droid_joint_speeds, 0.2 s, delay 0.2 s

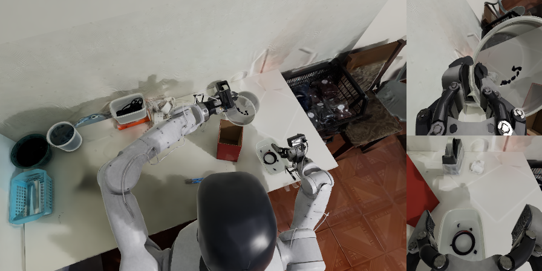R joints -87 -76 122 -127 -50 -28 60, 455 -352 188, 93 24 -28, 26 -97 1, 120. L joints 147 75 -146 -73 8 -6 19, 593 -123 368, 45 -89 -12, -76 -31 -57, 2. Camera 42 48 1188, 42 -3 -91, -9 -100 -1

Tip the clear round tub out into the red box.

[0.00, 0.00, 0.00, 0.00, 0.00, 0.00, 0.00, 0.00, 0.44, -0.17, 0.03, -0.24, 0.41, 1.07, 0.80, 1.00]
